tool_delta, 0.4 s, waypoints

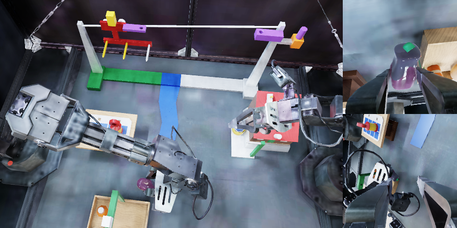R 170 596 269, -75 64 16, 66 71 23, 32. L -47 770 160, -45 89 4, -15 -3 -99, 30. Camera 838, 2 90 44, 100 -2 0

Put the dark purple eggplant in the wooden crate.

R500500500500500500499 L471588514500503495489
